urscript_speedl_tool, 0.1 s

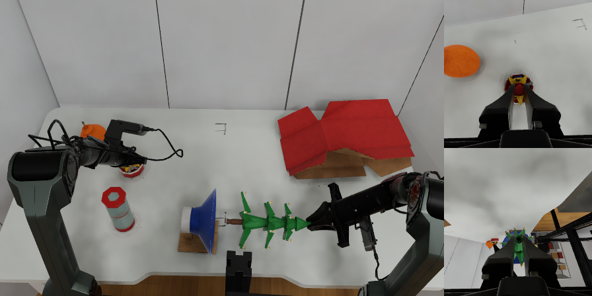R 227 884 452, -71 70 0, -3 -3 -100, 13. L -275 912 682, 14 82 55, 97 0 -24, 17. Camera 980, 0 79 62, 100 0 0

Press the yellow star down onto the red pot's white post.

speedl(in_tool([0.000, 0.000, 0.000, 0.00, 0.00, 0.00]), a=5) # right
rq_move(255) # right
speedl(in_tool([-0.002, -0.006, -0.001, 0.00, 0.00, 0.00]), a=5) # left
rq_move(173) # left
